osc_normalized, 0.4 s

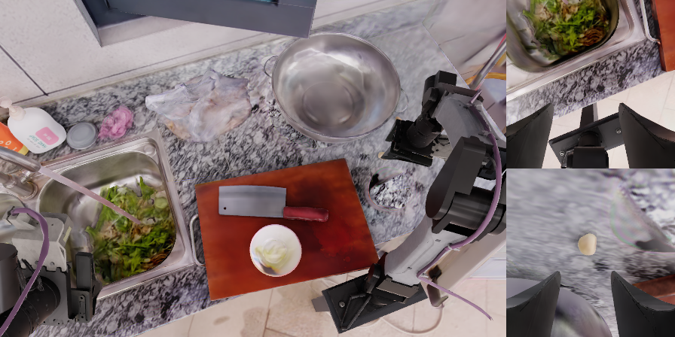R 303 -494 52, 2 -3 -100, -77 64 -4, 50. L 188 227 272, 53 -23 -82, -41 -91 -1, 64. Camera 46 -25 859, 37 -13 -92, -34 -94 0

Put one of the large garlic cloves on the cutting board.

[-0.008, 0.004, -0.161, 0.004, 0.005, 0.005, -0.15, 0.000, 0.000, 0.000, 0.000, 0.000, 0.000, -0.48]
